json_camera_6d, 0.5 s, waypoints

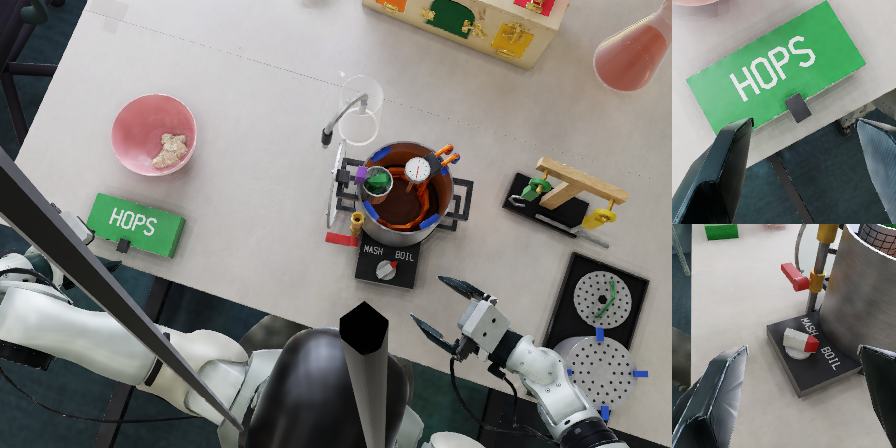R 132 106 822, -77 -47 44, 58 -81 14, 59. L -340 36 860, 42 -23 88, 69 71 -14, 58. Camera 936, 0 -20 -98
{"right": {"position": [0.132, 0.106, 0.822], "rotation": [-0.287, -0.357, -0.889, 0.576, -0.806, 0.137], "gripper": 0.059}, "left": {"position": [-0.340, 0.036, 0.860], "rotation": [0.592, -0.664, -0.457, 0.688, 0.712, -0.142], "gripper": 0.058}}

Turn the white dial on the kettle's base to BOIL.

{"right": {"position": [0.141, 0.113, 0.813], "rotation": [-0.282, -0.374, -0.884, 0.577, -0.802, 0.155], "gripper": 0.060}, "left": {"position": [-0.340, 0.036, 0.860], "rotation": [0.592, -0.664, -0.456, 0.688, 0.711, -0.144], "gripper": 0.060}}
